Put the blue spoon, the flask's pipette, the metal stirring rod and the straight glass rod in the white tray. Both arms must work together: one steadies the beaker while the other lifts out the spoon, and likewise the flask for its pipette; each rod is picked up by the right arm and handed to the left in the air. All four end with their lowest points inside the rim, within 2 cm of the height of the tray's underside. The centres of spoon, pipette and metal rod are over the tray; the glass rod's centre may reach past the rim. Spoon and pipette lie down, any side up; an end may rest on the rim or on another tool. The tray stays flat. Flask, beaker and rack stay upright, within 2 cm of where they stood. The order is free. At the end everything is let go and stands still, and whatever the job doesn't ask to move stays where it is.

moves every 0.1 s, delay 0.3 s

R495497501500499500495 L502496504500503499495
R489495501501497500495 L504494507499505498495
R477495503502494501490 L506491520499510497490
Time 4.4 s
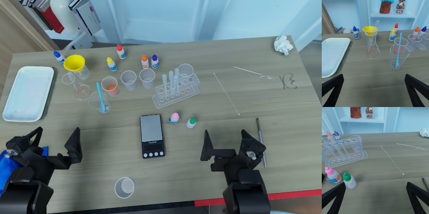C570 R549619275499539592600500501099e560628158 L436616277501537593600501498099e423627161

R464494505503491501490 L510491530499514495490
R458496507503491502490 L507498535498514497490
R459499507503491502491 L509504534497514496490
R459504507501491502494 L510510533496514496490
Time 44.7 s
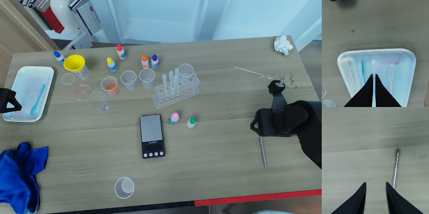C570 R578628279493599509600507499031e617559210 L387637297508600503401507513003e377554226

R518510493498502497500
R516510493497502497500e502494498
R517511493497502497500e502494499
R518510494498501496500
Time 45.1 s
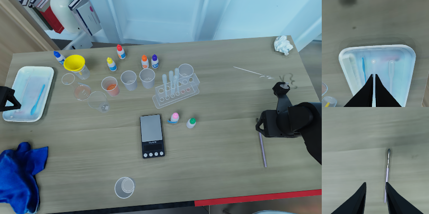C570 R582630279495599509600505499031e618558209 L387635299509600504401508513003e377553226

R518503500500502497500
R516502499499502498500
R514502498499502498500
R513501498500502498500
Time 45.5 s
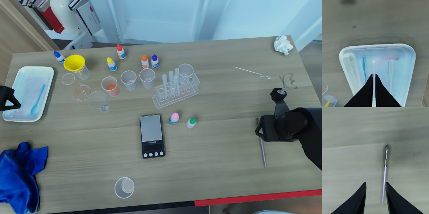C570 R584634277497600506600503499031e618558209 L388635299509599505401508513003e377553226

R512501498500502498500
R511501497499502498500
R510501497
R508500499
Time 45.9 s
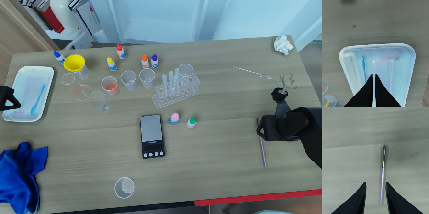C570 R585634277497600507600503499031e618558209 L388635299509599505401508513003e377553226

R506499501
R503499501
hold
hold
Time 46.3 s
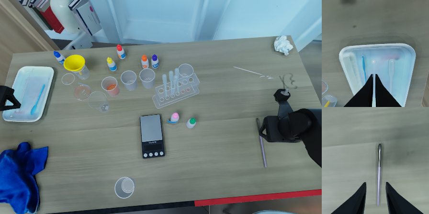C570 R587635276499600506600502498031e618558209 L388635299509599505401508513003e377553226

hold
R501504500500500500495 L500504500
R501509500500500500495 L500509501
R502516499500501500494 L502517501
R501521497 L505524501
R500524494 L505524499
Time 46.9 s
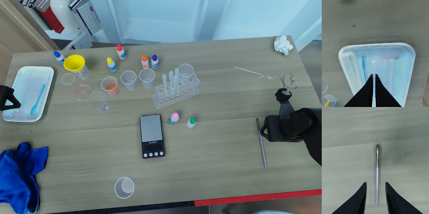C570 R588635277499600507600501497026e618558209 L387635300509599506401508512003e378554227

R497527493 L502524494
R493524495 L499516493498500501514
R492522496 L499510495499501501513
R493515496 L501508495499501501508
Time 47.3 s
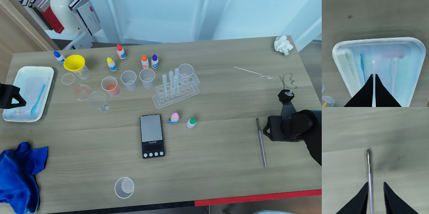C570 R591640277500600508600500496024e618559209 L388640302510599507401509513003e381556229

R494511495 L501507495
R493508495498499501495 L501502494
R493508495498499501495 L501496494
R493508496498499500494 L504484495499502499500
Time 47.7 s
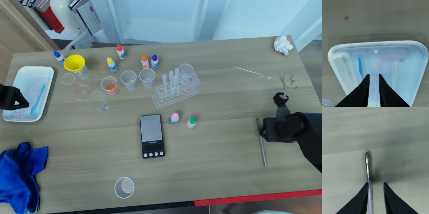C570 R591643278500600508600500496024e617561209 L388640302510599507401509513015e381556229

R493508496498499500494 L503473495499502497500
R493508496498499501494 L509469495501502495517
R495507496498499501495 L519468496502502493517
R497507495499499500495 L531474492501504492510
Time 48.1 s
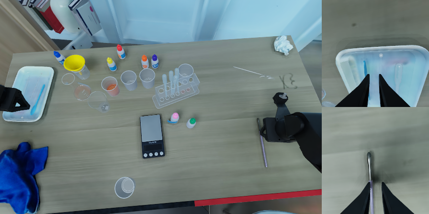C570 R591643278500600508600500496016e617561209 L390639299510599503401510514015e380555228

R498507496499500500495 L534478492501504492500
R498501495498500500495 L534479491501504492500
R498496494 L531479490501503492500
R496484495 L531479489501503492500
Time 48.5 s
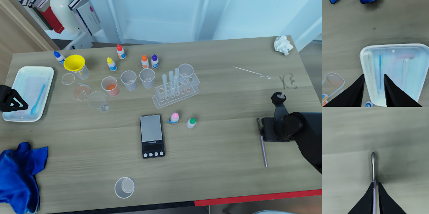C570 R590643278499600508600501497003e617561210 L398629296520598503403520516031e374551223

R493474497500500501500 L531481489502504492500
R482470500502499504500 L533482488501504492500
R474466506504500505500 L533484487501503492500
R465471507504500506500 L533486487501503492500
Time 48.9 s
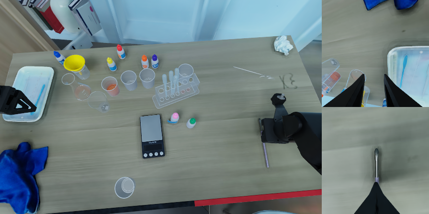C570 R589642275500600504600500496000e617561210 L410622292531595502406530519031e372550221

R459473507504499507500 L532486486500504493500e497496497
R457476507504499506500 L531487485500503493500e498496498
R452478508504499507500 L531489485500503493500
R451478508504498507500 L531487485501504493500
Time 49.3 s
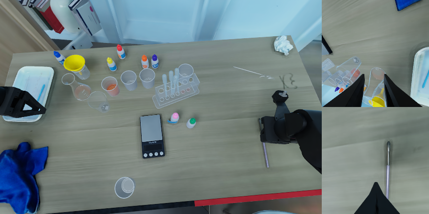C570 R583635275496600506600504492000e617559210 L422617289540591502410539521031e371550219

R455479508504499506500 L532488485500504493500
R456479508504499507500 L533489484500503492500
R455480508504499507500 L534490486501503492500
R455480507504499506500 L536495483500504492500
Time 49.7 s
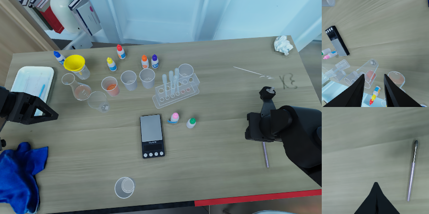C570 R567630277490599508599510489000e614561214 L435612283550587499416549524031e371550219

R455481507504499507500 L536498482499504492500
R454481507504499507500 L531501485499504494500
R457481507504500506500 L524503489499504496500
R456482507504499507500 L513503494499502498500
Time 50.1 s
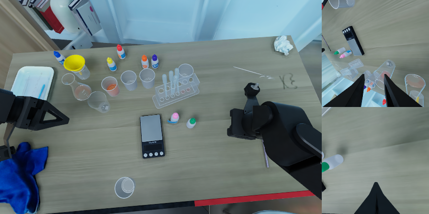C570 R553627278484598510598517487000e608564219 L446609278559581499422557526031e371551219

R455481507504499507500 L508502496
R457482507503500507500 L505501496
R456483506503499507500e477513513 L505501496
R458483507504500507500e476514512 L505501496
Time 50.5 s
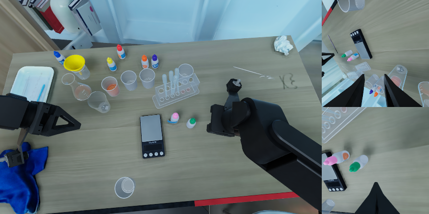C570 R540624280479597512596522485000e602567224 L451610277561579498424559527031e372553220

R458485506503501507500 L505501496
R460491503501501506500 L504501497
R459492504501501506500 L503500498
R461492505501501506500
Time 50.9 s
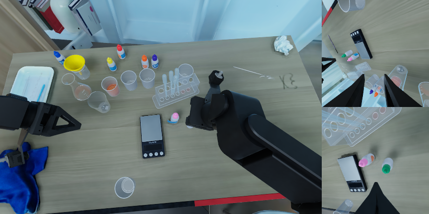C570 R524619284472595517594530485000e592572230 L451610276561579497424559527031e372553220

R463493505501502506500
R464493506501502506500
R463494506501502506500
R463494506501502506500
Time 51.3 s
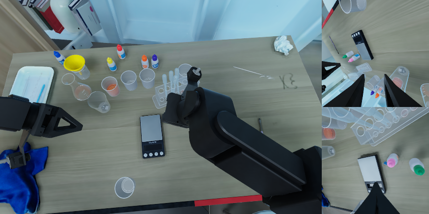C570 R509616286467592520592536485000e582575235 L452610276561579497425560528031e372553220

R463494505500502506500
R465495506500503506500
R465494508501503506500e467515502
R465495507500503506500e467515501
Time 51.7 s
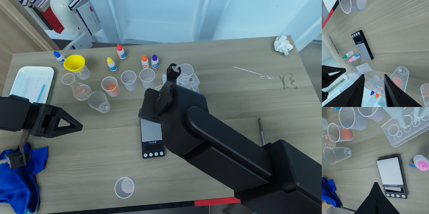C570 R496615288462590522589542484000e573578238 L452610276561579497425560528031e372553220

R462497504498502507500
R464497506500502506500
R469497507500503505500
R479499503499502504500
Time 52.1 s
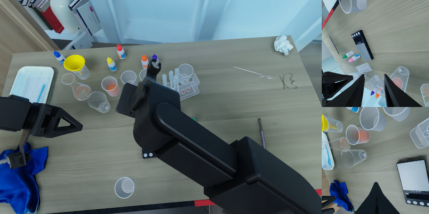C570 R480613291456586525586548482000e559583240 L452610276561579497425560528031e372553220

R483499504499501503500
R486499506500502503500
R485498505500502503500
R486497502500501503500
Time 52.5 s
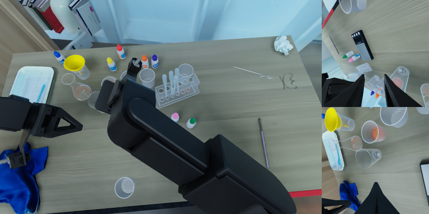C570 R471612293453584526583552481000e550584240 L452610276561579497425560528031e372553220

R490499502
R494500503
R494500503500501502500
R493499503500501503500
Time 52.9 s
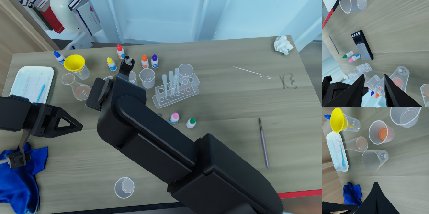C570 R466612294452583527582554480000e546585240 L452610276561579497425560528031e372553220

R492500502499502503500
R492501501
R495500500
hold
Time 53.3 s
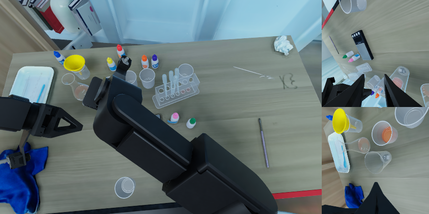C570 R463613295451582528581555480000e543585240 L452610276561579497425560528031e372553220

hold
hold
hold
hold
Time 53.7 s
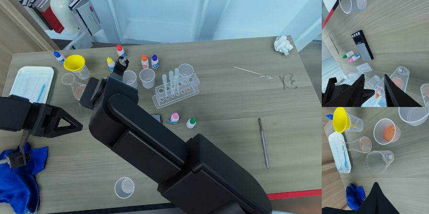C570 R462613295450582527581555479000e542585240 L452610276561579497425560528031e372553220

hold
hold
hold
R505497499500499500532
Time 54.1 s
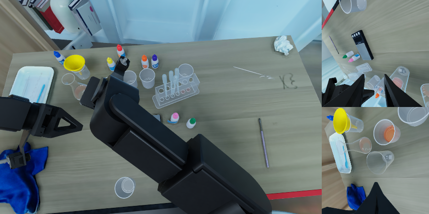C570 R462613296450582528580556479000e542586240 L452610276561579497425560528031e372553220

R511495498500499499532
R524495497500498497523
R536495498501498495505
R542498498502498494500
R538496497502497495500
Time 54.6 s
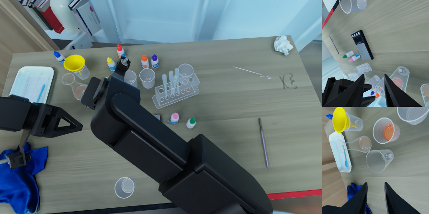C570 R465613294450583525580556478031e546586240 L452610276561579497425560528031e372553220

R535495495502496495500
R536495496501496495500
R537496497501497495500
R538496498502497494500
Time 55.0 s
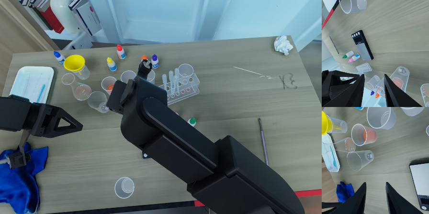C570 R481615292455586523584549479031e558584239 L452610276561579497425560528031e372553220

R536498496501496494500
R536498496501496495500
R537498496501497495500
R538499495501497495500
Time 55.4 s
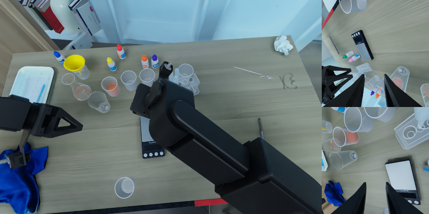C570 R495617291461590520588543480031e570582237 L452610276561579497425560528031e372553220

R537499495501496494500
R536499495500496494500
R537499495500497495500e527490490
R537499495500497495500e527491488
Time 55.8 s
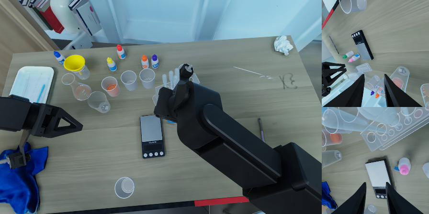C570 R510619289466592518591537482031e581578234 L452610276561579497425560528031e372553220

R538502495501497495500
R538502495501498495500
R538505492499498494500
R537507491498497494500
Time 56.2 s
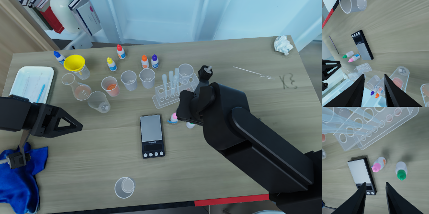C570 R524619288470594517594532486031e591575230 L452610276561579497425560528031e372553220

R537507491499497494500
R539507491499497494500
R539508490498497494500e523483487
R538509490498498494500e521483487
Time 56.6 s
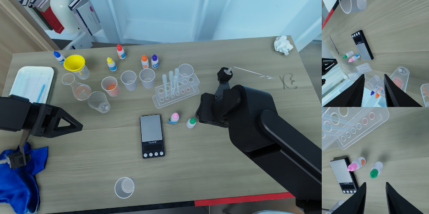C570 R538621286476596515596526488031e599571225 L452610276561579497425560528031e372553220

R539507492499498494500
R539503496500498494500
R541505495499499494500
R542508494498500494500
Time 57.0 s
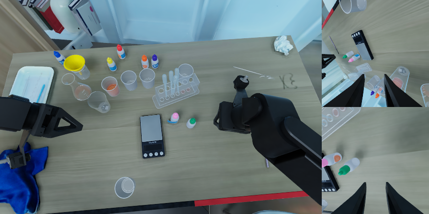C570 R551625282482598511598519491031e607567219 L452610276561579497425560528031e372553220

R544508494498500494500
R544508494498499493500
R544508494498500493500
R539509493498500494500
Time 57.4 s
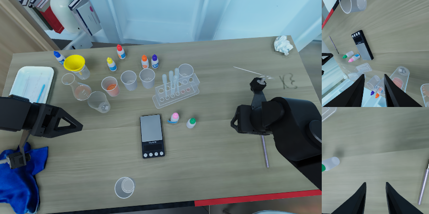C570 R565627281487599511599513495031e613564214 L452610276561579497425560528031e372553220

R529507495498500496500
R524507494498501497500e506489495
R522508494498500497500e505490496
R524506494498500496500
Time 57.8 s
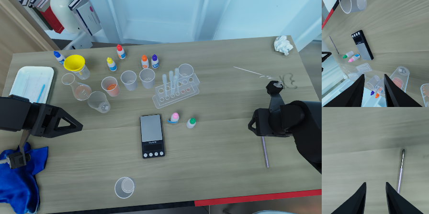C570 R578629279493599509600507496031e616561210 L452610276561579497425560528031e372553220

R521499500501501497500
R517499500501501497500
R513499499
R512501499499500498500
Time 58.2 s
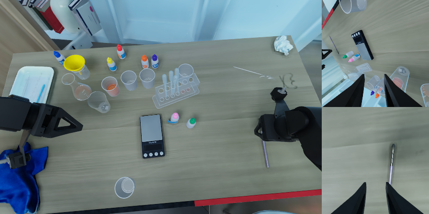C570 R583633277495600506600505497031e618560209 L452610276561579497425560528031e372553220

R512502498
R514503498500501497500
R514503498500501497500
R511502498
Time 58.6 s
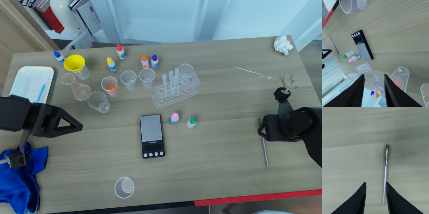C570 R585634276496600506600504498031e618559208 L452610276561579497425560528031e372553220

R509501498
R507500498
R507499498
R507499499e501493501
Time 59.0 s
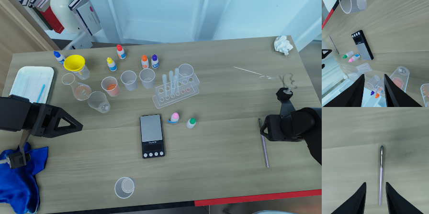C570 R587634277498600507600502498031e619559208 L452610276561579497425560528031e372553220

R507499499
R505498499
R502495503
R500497502
R500498502
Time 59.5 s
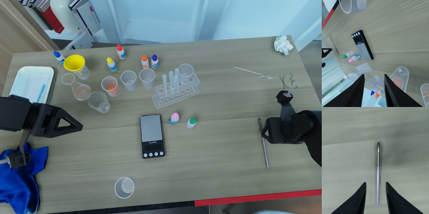C570 R589636275499600506600501498031e619558208 L452610276561579497425560528031e372553220

hold
hold
hold
hold
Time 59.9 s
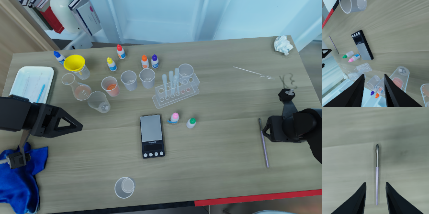C570 R589634276499600506600501497031e619557208 L452610276561579497425560528031e372553220

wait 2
R500504500
R501509500
R501516498
R500521497
R498517495
R496519494497500500500
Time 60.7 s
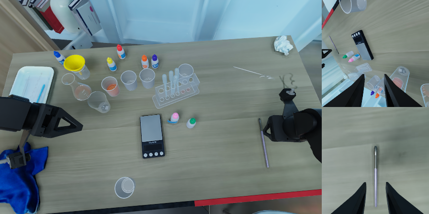C570 R591635277500600509600500497031e619558208 L452610276561579497425560528031e372553220

R492518496
R492518496
R493517495
R494513495
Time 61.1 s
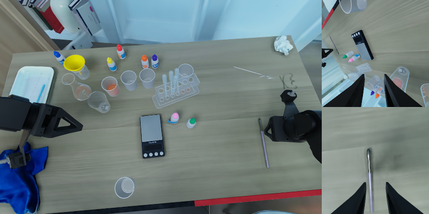C570 R593639278501600508600500495031e618559208 L452610276561579497425560528031e372553220

R494513495
R493515495
R493517495
R492514495
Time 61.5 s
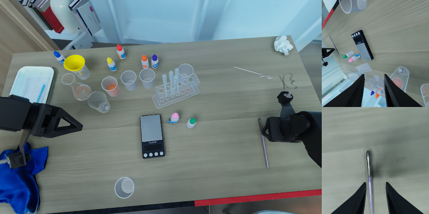C570 R593641277501600508600500495031e618560209 L452610276561579497425560528031e372553220

R492510496
R493508496
R493508496
R493508496
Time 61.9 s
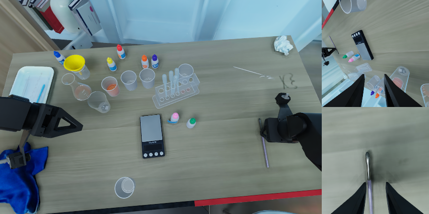C570 R593643277501600508600499495031e617561209 L452610276561579497425560528031e372553220

R493508496
R494506497
R497503498
R498503499
R498502499
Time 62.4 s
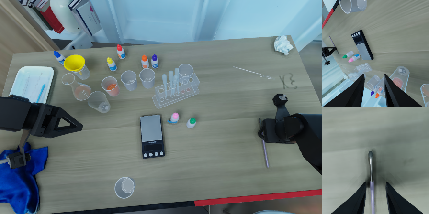C570 R591645277500600507600500496031e617562209 L452610276561579497425560528031e372553220

R498502499
R498503499
R498502499
R498502499
R498503498
R498502499
R498503499
R498503499
R498502499499500500495
R498502498499500500495
R498502499500499500494
R500502499500500500494
R500502498499500500495
R501502498499500500494
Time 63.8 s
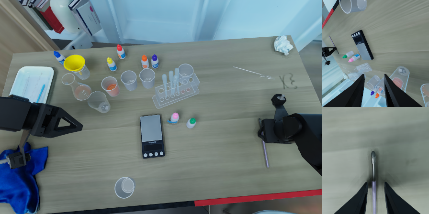C570 R591645277500600507600500497026e617562209 L452610276561579497425560528031e372553220

R502502499500500500494
R502502499500501500494
R502502498500501500494
R502502498499500500494
